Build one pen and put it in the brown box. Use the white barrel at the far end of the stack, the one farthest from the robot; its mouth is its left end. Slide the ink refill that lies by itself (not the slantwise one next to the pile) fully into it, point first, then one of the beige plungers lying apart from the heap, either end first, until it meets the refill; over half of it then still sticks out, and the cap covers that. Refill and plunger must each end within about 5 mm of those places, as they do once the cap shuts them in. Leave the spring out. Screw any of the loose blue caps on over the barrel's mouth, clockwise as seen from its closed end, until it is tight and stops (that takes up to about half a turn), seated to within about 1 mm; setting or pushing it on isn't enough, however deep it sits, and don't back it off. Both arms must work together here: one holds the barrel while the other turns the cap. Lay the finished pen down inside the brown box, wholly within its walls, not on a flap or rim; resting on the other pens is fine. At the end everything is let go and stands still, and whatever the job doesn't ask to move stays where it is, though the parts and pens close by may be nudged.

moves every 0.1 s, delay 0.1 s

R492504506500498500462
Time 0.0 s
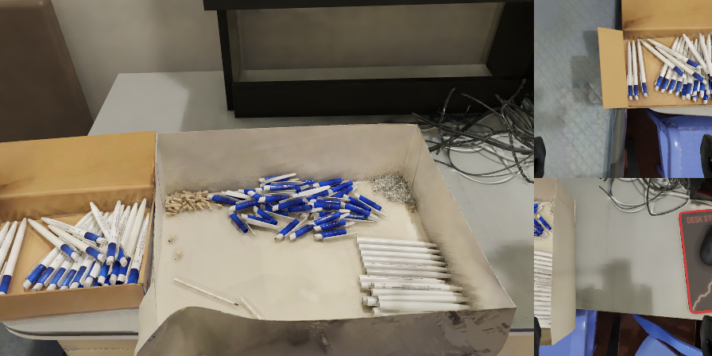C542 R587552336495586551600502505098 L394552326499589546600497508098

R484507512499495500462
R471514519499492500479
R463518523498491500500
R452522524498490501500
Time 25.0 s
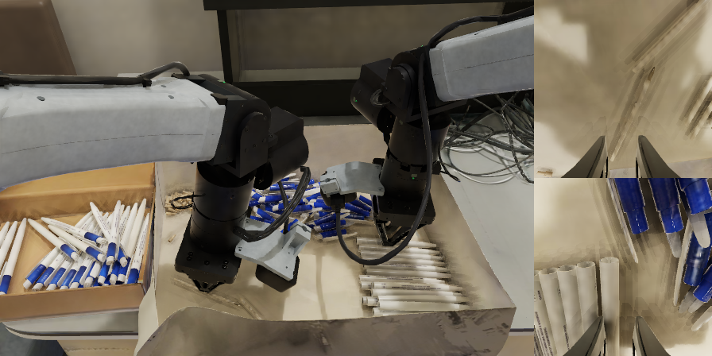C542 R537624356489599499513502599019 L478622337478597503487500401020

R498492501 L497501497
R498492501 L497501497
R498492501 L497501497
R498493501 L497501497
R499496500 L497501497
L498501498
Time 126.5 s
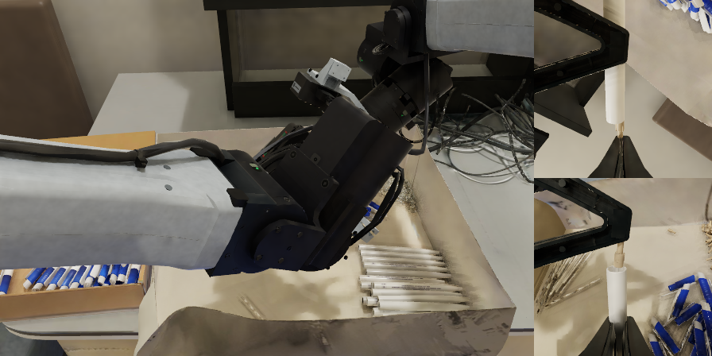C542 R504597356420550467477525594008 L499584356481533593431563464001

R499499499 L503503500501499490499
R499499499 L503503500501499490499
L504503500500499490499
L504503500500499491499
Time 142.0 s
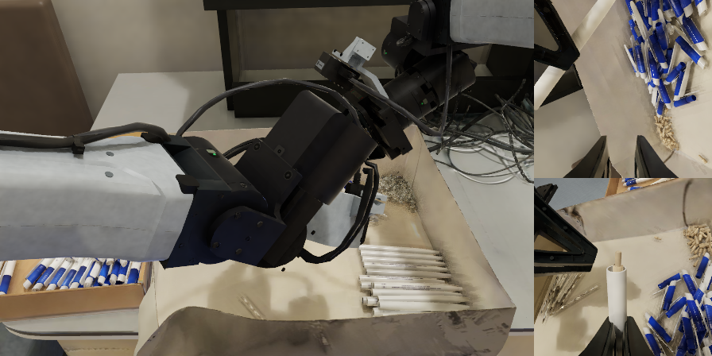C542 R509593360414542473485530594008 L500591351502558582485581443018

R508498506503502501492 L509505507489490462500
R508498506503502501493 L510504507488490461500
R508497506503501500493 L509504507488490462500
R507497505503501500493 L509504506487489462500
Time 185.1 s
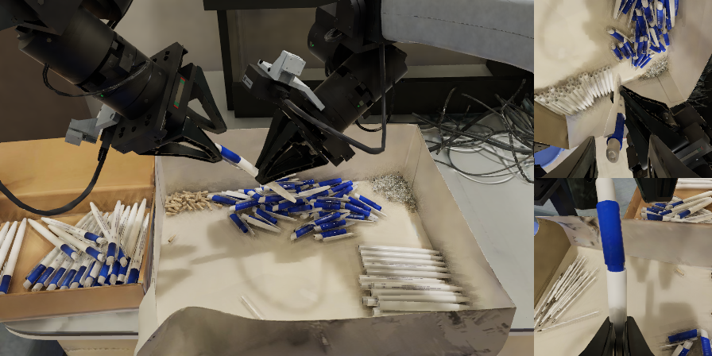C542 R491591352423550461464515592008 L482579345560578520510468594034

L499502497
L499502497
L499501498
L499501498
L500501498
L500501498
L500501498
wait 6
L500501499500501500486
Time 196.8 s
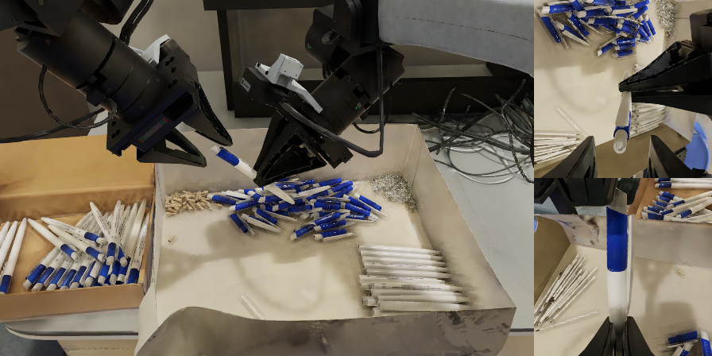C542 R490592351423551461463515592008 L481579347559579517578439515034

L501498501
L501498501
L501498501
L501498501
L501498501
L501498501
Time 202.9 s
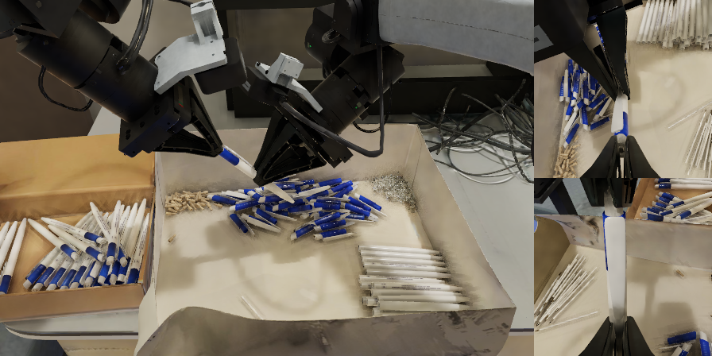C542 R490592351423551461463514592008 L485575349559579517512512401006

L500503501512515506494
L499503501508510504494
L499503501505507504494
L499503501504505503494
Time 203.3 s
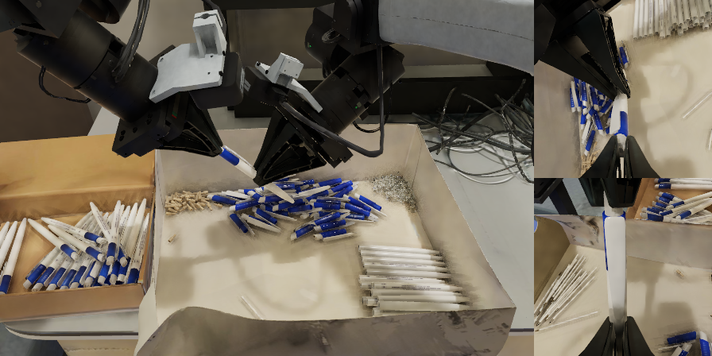C542 R490592351423551461463514592008 L486575348559579517497523403006

L500503501503504503494
L500503501503504503494
L500503501503504503494
L499503501503503503494
L499503501503503503494
L499503501503503503494
L499503502503503503494
L499502501510513505494
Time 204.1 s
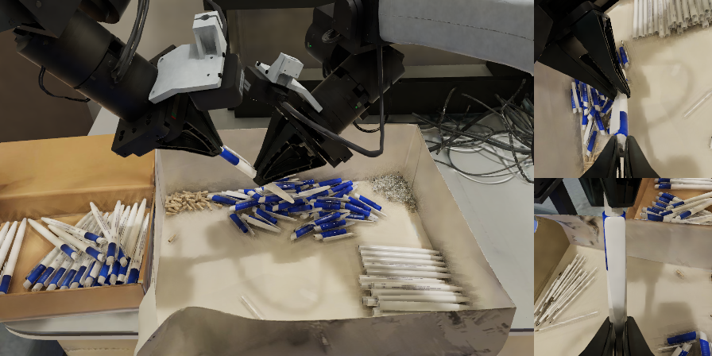C542 R490591351423551461463514592008 L486575348559579517496524403006

L499501501518523508494
L499501500525532510514
L500501500528537512510
L500502501530539512517
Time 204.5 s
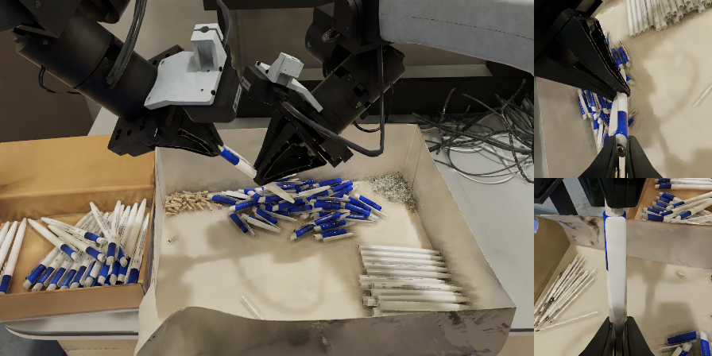C542 R490591351423551461463514592008 L486575347559579517478536409012

R500502501 L500500502530538512509
R499504501 L500500504530538511514
R499504501 L500500504530538511509
R499504501 L500499504523527508505
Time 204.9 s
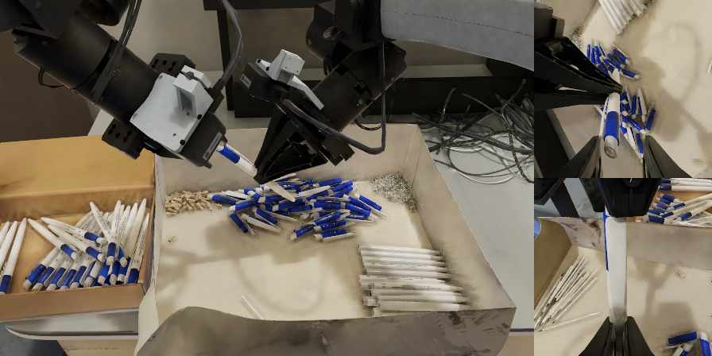C542 R490590351423551461463514592008 L486575345558580516445553436030

R499504502 L501499504515517505500
R499504502 L501499504509509503500
R499504501 L501499504506504502500
R499504501 L501499504504502502500
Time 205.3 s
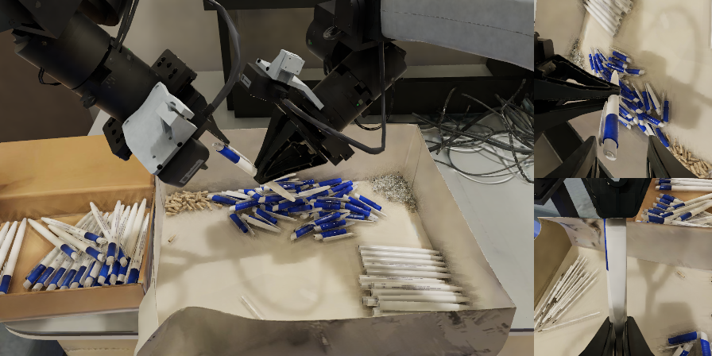C542 R490590351423551461463514592008 L486576344558580517433558454032

R499504502 L501499504503501501500
R499504502 L501499505503501501500
R499504502 L501499505503500501500
R499504501 L501499504
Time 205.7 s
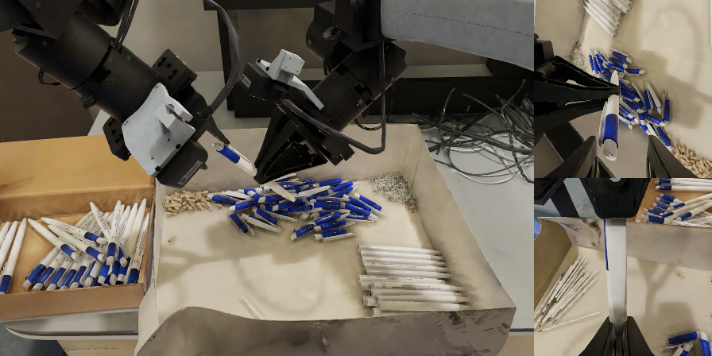C542 R490590351423551461463514592008 L486576344558580517432558456032

R499504501 L501499504
R499504501 L501499505
R500504502 L501499505
R499504502 L501499505
R499504501 L500499505507496504507
R499504501 L500498505511492507507
R499504502 L500497505519485511500
R500504502 L501493508526479514500
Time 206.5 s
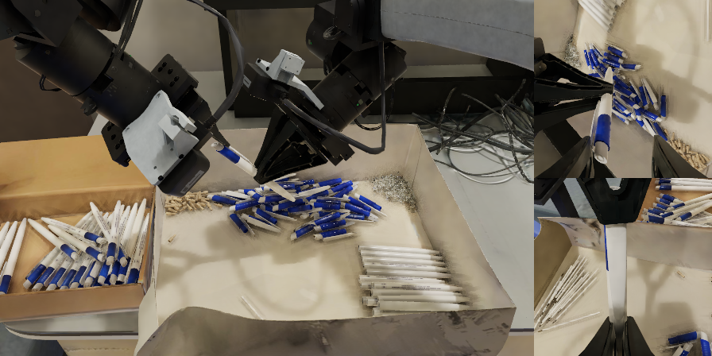C542 R490590351423551461463514592008 L486577343553582522430557457039

R499504501 L499492512533471517500
R499504501 L497491518537465520500
R499504501 L494489523540462520500
R500504502 L491485526542460519500
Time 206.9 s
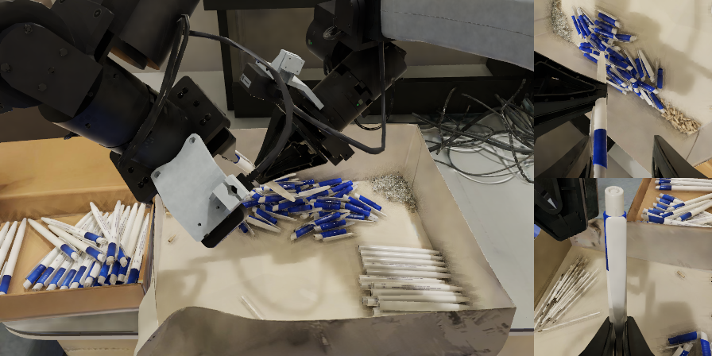C542 R490590351423551461463514592008 L488579340532579552427555460039

R500504502 L487483525540462516500
R499504501 L486483522538465514500
R499504501 L488488519530471511500
R499504501 L489492515523477509500
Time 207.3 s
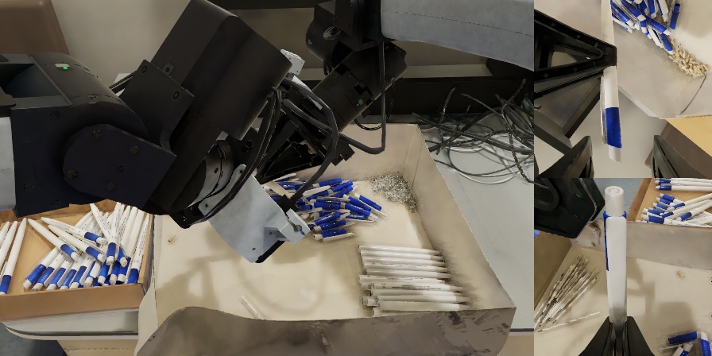C542 R490590351423551461463514592008 L487577345502559581429557459039

R499504501 L492492512516484504500
R499504502 L495493509512489501500
R499504502 L498495507509492500500
R500504502 L500498506506494500500
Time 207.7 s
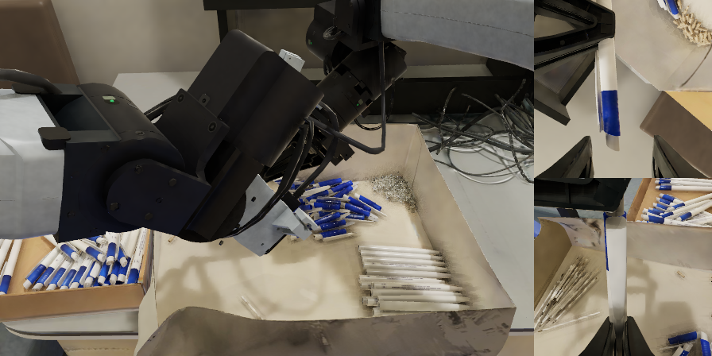C542 R490590351423551461463514592008 L484575347488548587431559458039

R499504501 L502501505505495500500
R499504501 L502502504504496500500
R499504501 L503502504504497500500
R500504502 L503502504504497500500
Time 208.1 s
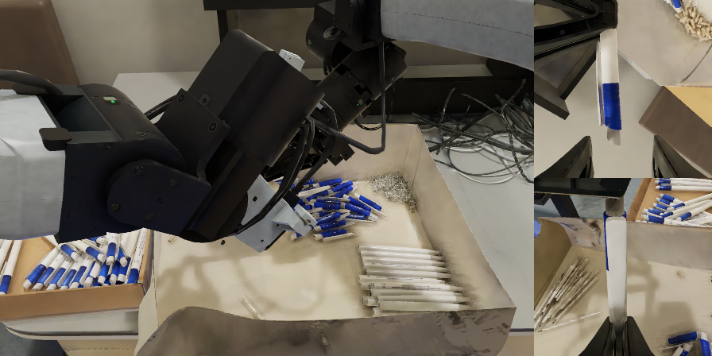C542 R490590351423551461463514592008 L484574348487547587431559458039

R500504502 L503502504504497500500
R499504501 L503502504503497500500
R499504501 L503502504503497500500
R499504501 L503502504503497500500
R500504501 L503502504503497500500
R499504501 L503502504503497500500
R499504501 L503502504503497500500
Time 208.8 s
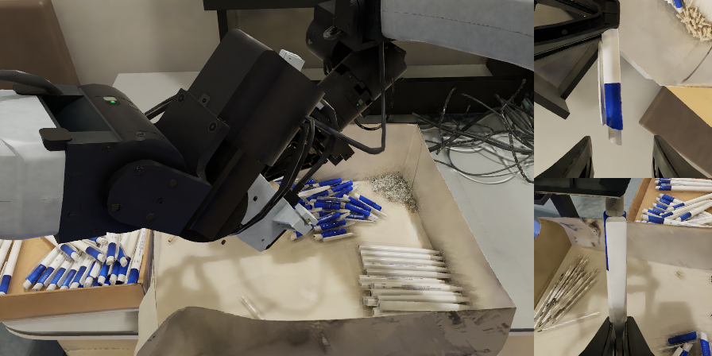C542 R490590351423551461463514592008 L484574348487546588432560458039

R500504501 L503501503503497500500
R500504501 L503498503503498499500
R500504501 L502495502503499499500
R499504501 L501494502503499499500
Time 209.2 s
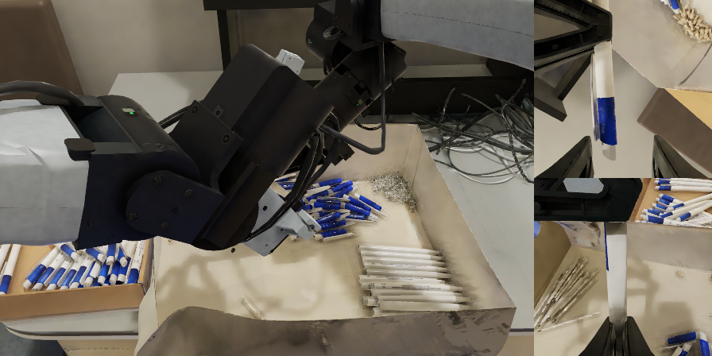C542 R490590351423551462463514592008 L484576348484545588432559457039

R500504501 L501495502
R500504501 L501496501
R500503501 L501496501
R499504501 L501497501
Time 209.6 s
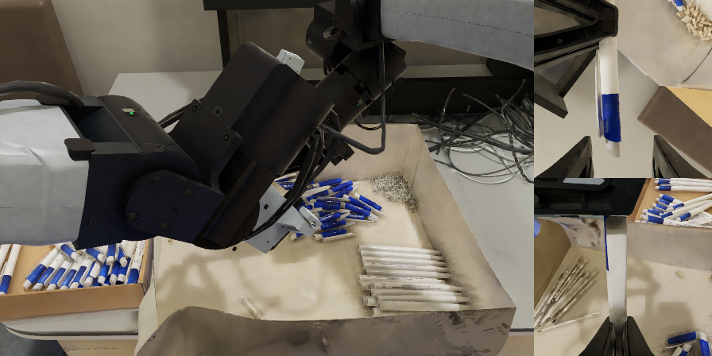C542 R490590351423551462463514592008 L484575349484544588432560458039

R500504501 L501497501
R500504501 L501497501
R500504501 L501497501
R499504501 L501497501
R500504501 L501497501
R499503501 L501498501
R499504501 L501498500
R500503501
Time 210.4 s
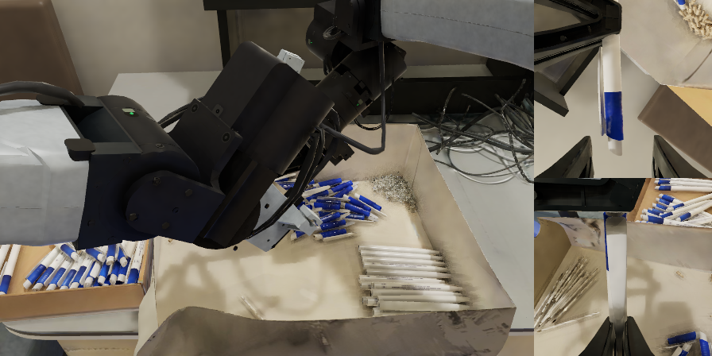C542 R490590351423551462463514592008 L484575349484544589433561458039

R500503501 L502498501500500500495
R499504501 L502498501500500500495
R499503501 L502498501500500500490
R500503501 L501498501500500500490
R500503501 L501499501500500500490
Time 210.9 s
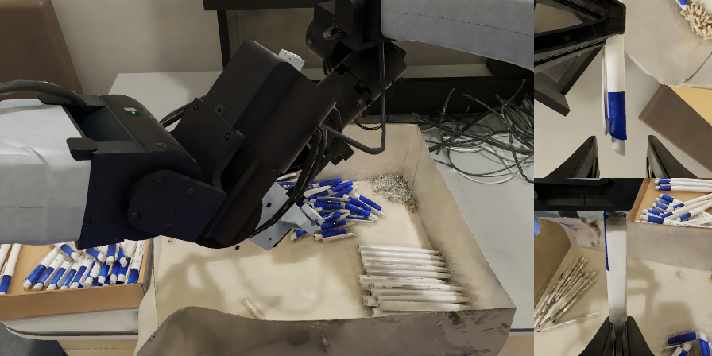C542 R490590351423551462463514592008 L484575349484543589433561458029

R499503501 L501499500500500500490
R499503501 L500499500499500500490
R500503501 L500499500499500500490
R500503501 L500500500499500500491
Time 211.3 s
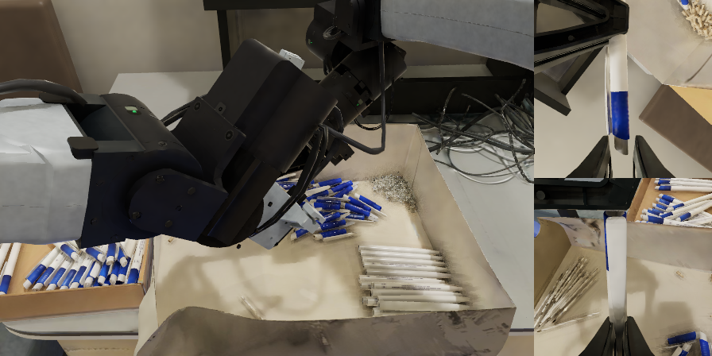C542 R490590351423551462463514592008 L485574349484543589433561458015

R500504501 L500501500499500500493
R499504500 L500501500499500500495
R499504500 L500501500499500500495
R499504501 L500501500499500500495
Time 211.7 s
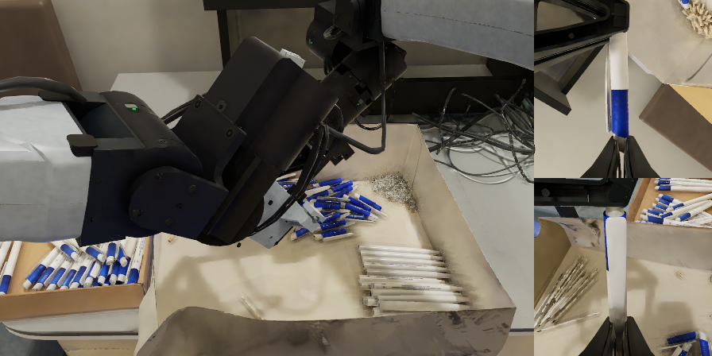C542 R490590351423551462463514592008 L485574349484543589433561458006

R500504501 L500501500499500500495
R500504501 L500501500499500500505
R500504501
R500504501
R499504501
R499504500
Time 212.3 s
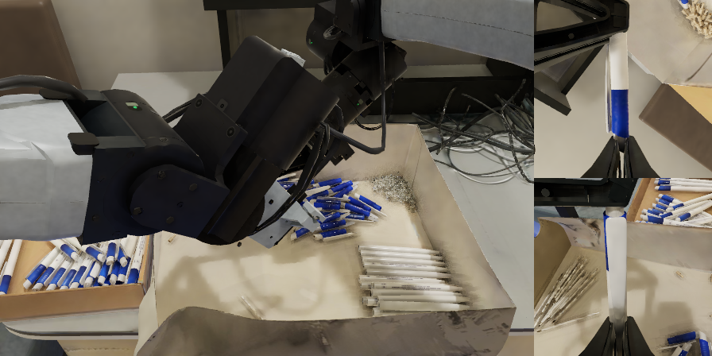C542 R490590351423551462463514592008 L485574349484543589433561458006

R499504500
R500504501
R500504501
R500504501
R499504501
R499504500
R499504500
R500504501
R500504501500500500522
R500503501500500500522
R499504500500500500518
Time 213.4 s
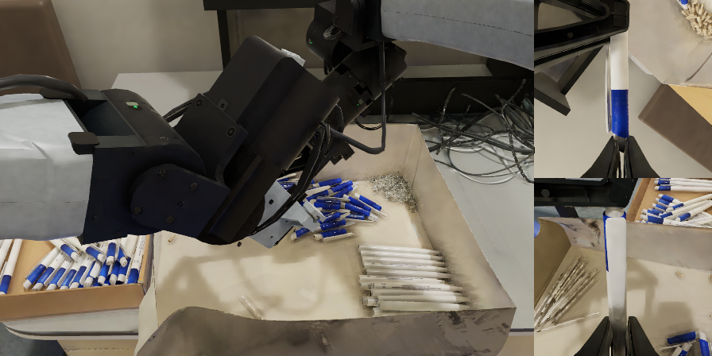C542 R490590351423551462463514592019 L485574349484544588433561458006

R500504500
R500504500
R500504500
R508499505499501499500
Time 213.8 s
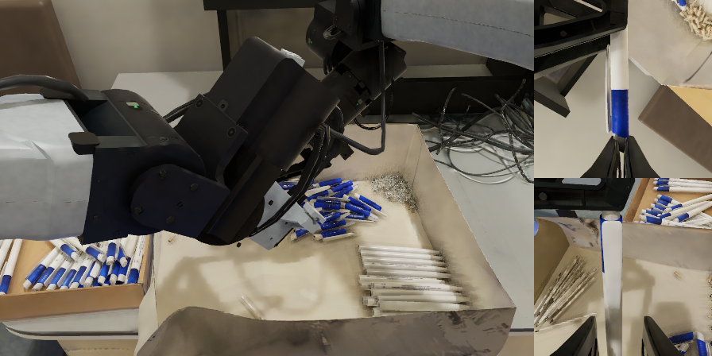C542 R490590352423551462463513592029 L485575349484544588433560458006

R515494510500502498500
R526486518501506497500 L495499500500497494500
R535483524503508496500 L490499500500495489500
R545483528504514493500 L483498499500490481500
R551478531507518491500 L476497498499487475500
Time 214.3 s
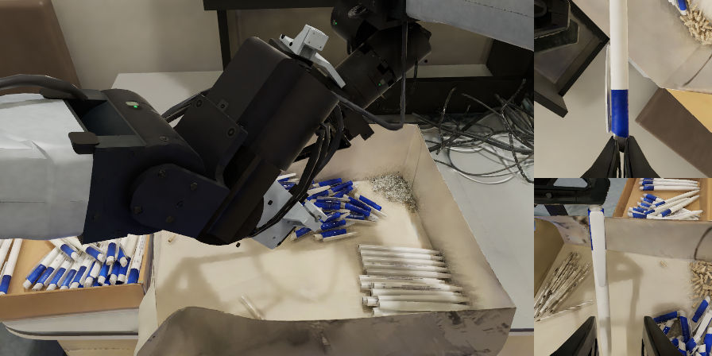C542 R498586358420551468470513595029 L485575349485545588437563456006

R555472532509523489500 L468496495499482468500
R557467532511526489500 L464495491499479463500
R554470530510526489500 L462497488498476460500
R551476529509526490500 L463500486498474459500
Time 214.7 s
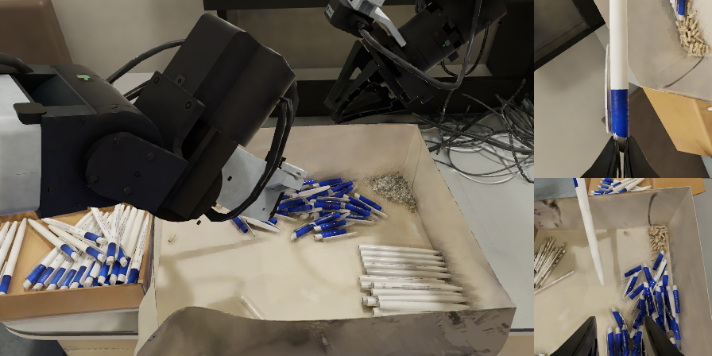C542 R516577368419558490494508600029 L476573350484552584465577446006

R545483525507524491500 L464505486497472460500
R542486522506523492500 L466509485497471461500
R536486519507520493500 L468514488497469462500
R533485517507518493500 L470518490496467463500
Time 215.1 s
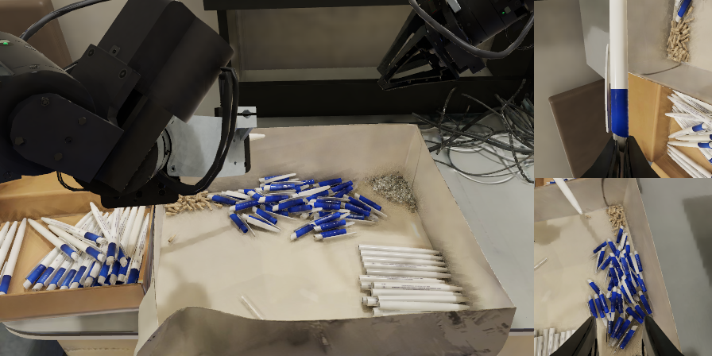C542 R531571374423563512517503598029 L465573350483561578511580440006

R527487514507515494500 L471519492497465464500
R524489512506513495500 L472520492497464466500
R516493509505509496500 L474519492498463467500
R511496507504506496500 L475520492498462468500
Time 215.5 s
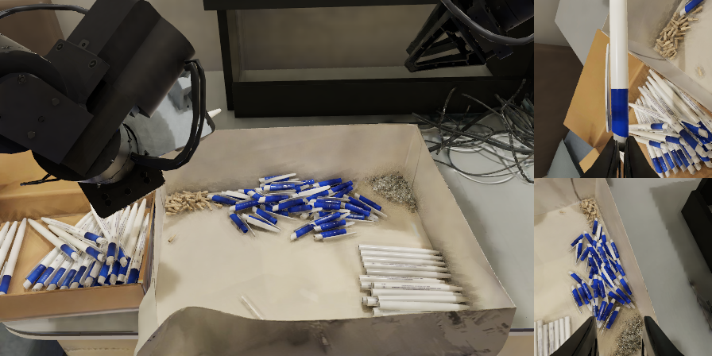C542 R539567376427564524530499595029 L454578350480570569555566449006

R507497506504504496500 L476521491498461470500
R506497505503503497500 L476521491498460471500
R505497504503503497500 L476521491498459472500
R505497504503503497500 L477518490499458473500
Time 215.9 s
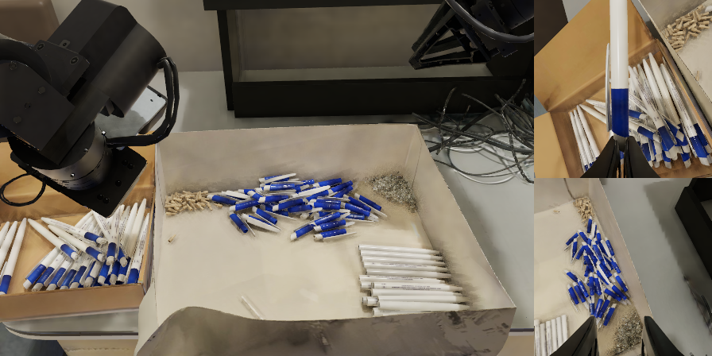C542 R540567377428565525532499595029 L445584348477578558586544475006

R505497504504503497500 L478516490499458475500
R505497504504502497500 L479515489499457476500
R505497504504502497500 L479515488499457477500
R505496504504502497500 L478515486499456478500
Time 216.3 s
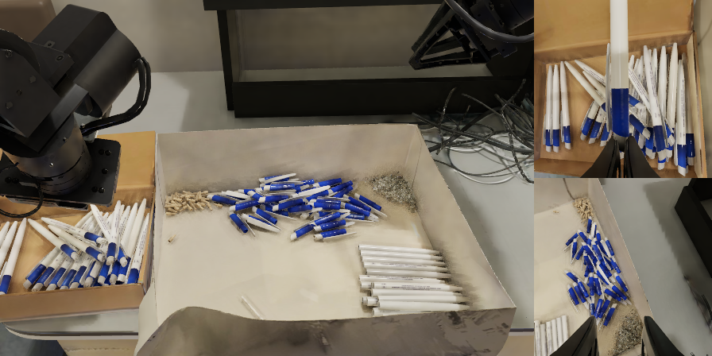C542 R540567377428565526533499594029 L437589346475585547597521513006

R505496504504502497500 L479519486499455481500
R505496504504502497500 L480523486499455483500
R505496504504502497500 L482536488499458487500
R505497504504502497500 L483547489499461491500
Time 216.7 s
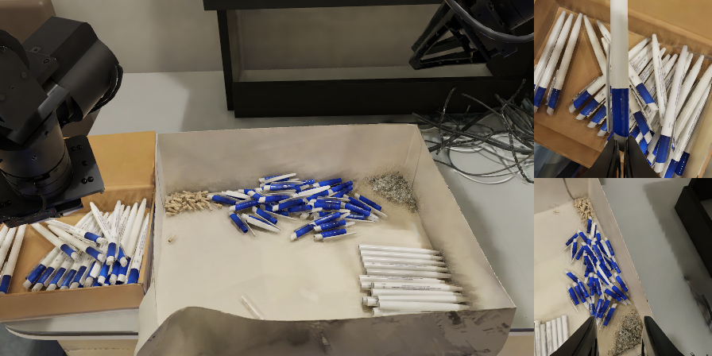C542 R540567377428565526533499594029 L430596343474590536585503553006

R504496503504502497500 L485555489499469495500
R503496502503501498500 L488557490499475498500
R503498501 L491548493501483499500
R502499501 L493539497502488500500
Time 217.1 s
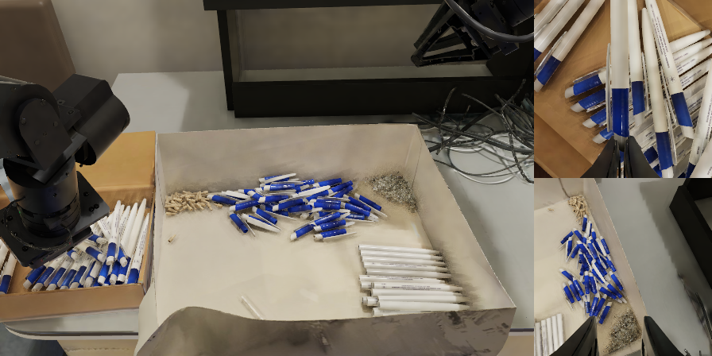C542 R541566378430565528534496594029 L426612340470592526565500576006

R502499501 L493530497502492500500
R502499501 L493525496501495501500
R502499501 L493517495500497502500
R502499501 L493511494499498502500
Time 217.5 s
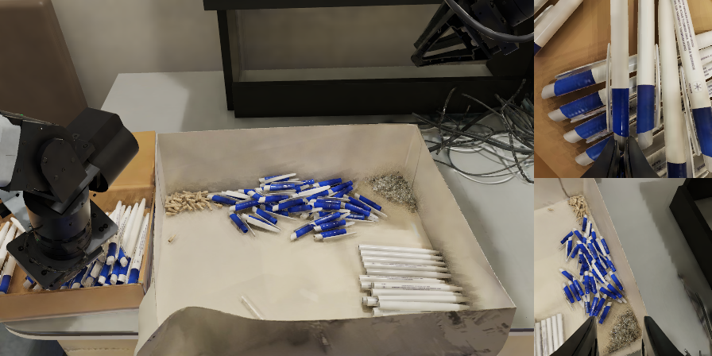C542 R541566378430566528534496594029 L426621340470592526560497580006

R502499501 L494508492498499502500
L493508491497499503500
L493508490496499503500
L492508489496499503500
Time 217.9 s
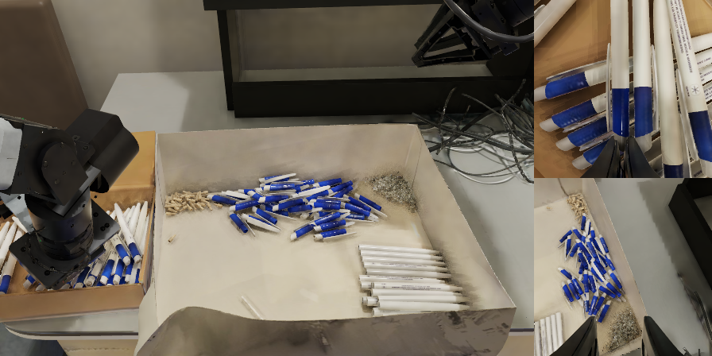C542 R541566378430566528534496594029 L427621341471591528559495581006

L492508489496499503500
L493508489496499503500
L492508489496499503500
L492508489496499503500
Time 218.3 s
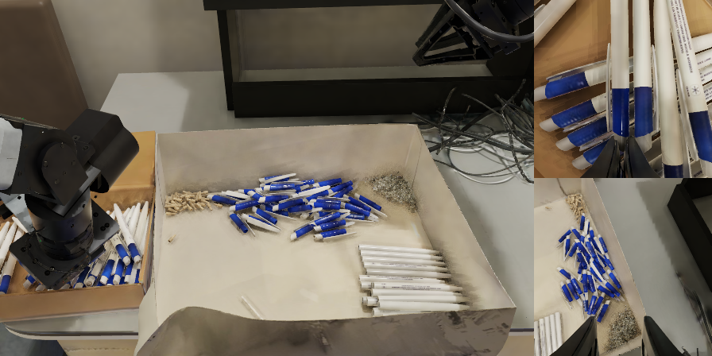C542 R542566378430566529534495594029 L427621341471591528559494581006

L493508489496499503500
L493508489496499503500
L492508489496500503500
L495505493498500502514
L497503497500500500511
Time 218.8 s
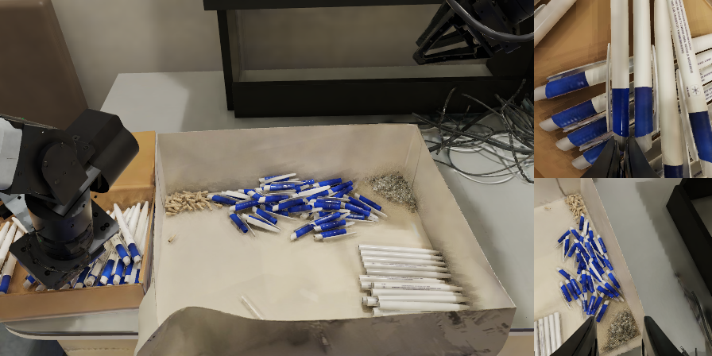C542 R542565378430566529534495594029 L427621341471591528559494581008

L497494496500500500507
L497486494
L497473493
L497460494
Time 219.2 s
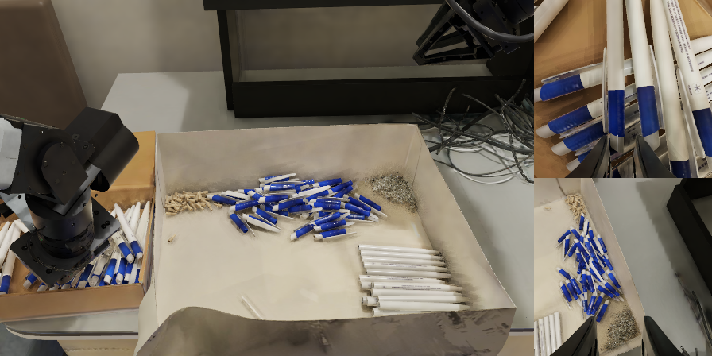C542 R542566378430566529534495594029 L427620342471591529558493581017

L496449494
L495446491
L493450487496500502500
L492455484495500503500
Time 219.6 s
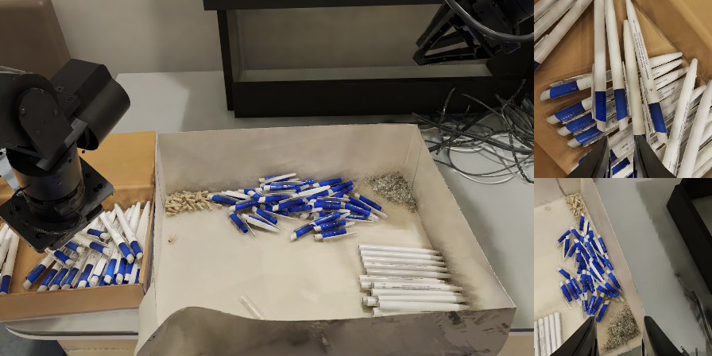C542 R542566378430566529534495594029 L428606345473591532558489580017

L492466483494500503500
L491474483494500503500
L492484484495500502500
L493490485496500502500
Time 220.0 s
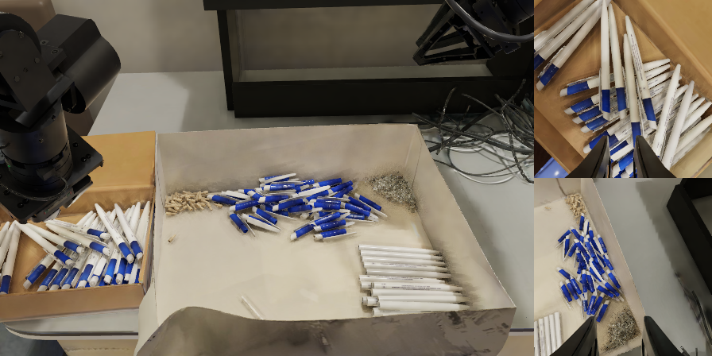C542 R542566378430566529534495594029 L428597344472591530558491581017

L493493487497500502500
L494493489
L494492490
L494492491
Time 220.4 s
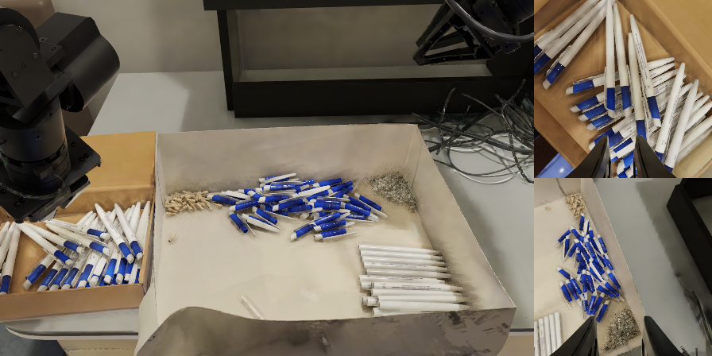C542 R542566378430566529534495594029 L428596343472591529559493581017

L495492491
L495492491
L495492492
L495492492
L495492492
L495492492
L495492492
L495493493
L496495495
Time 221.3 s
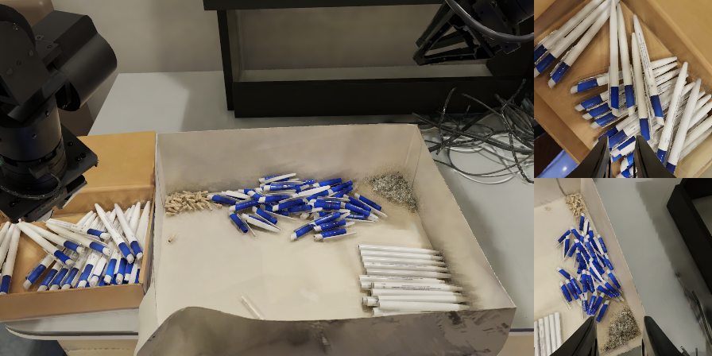C542 R542566378430566529534495594029 L427595342472592529559493581017

L497499497
L497501498
L497501499
L497501499
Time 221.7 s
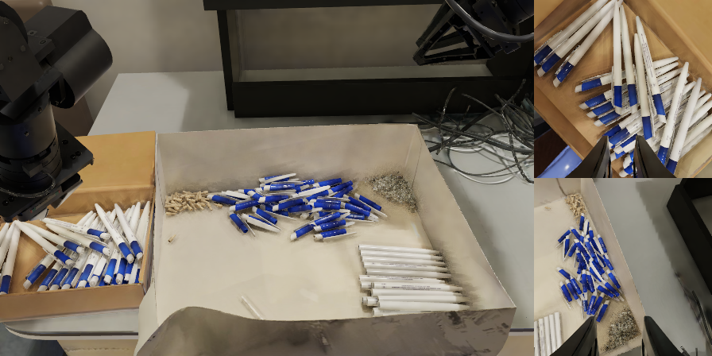C542 R542566378430566529534495594029 L427594341471591528559493581017

L498501499
L498501499
L498501499
L498501499
L498501499
L498501499
L498501499
L498501499
L498501499
L498501499
L498501499
L498501499
L498501500
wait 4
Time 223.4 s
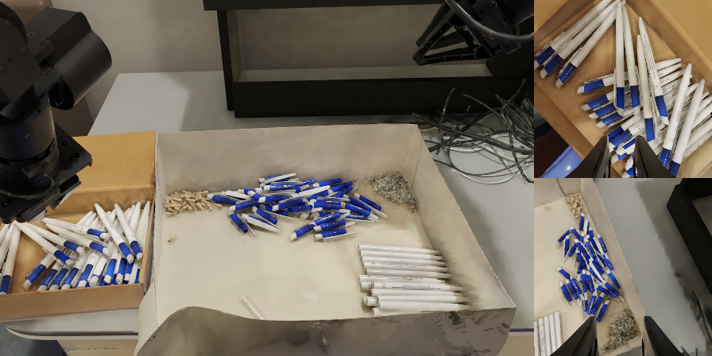C542 R542566378430566529534495594029 L426594341471591528558494581017

done
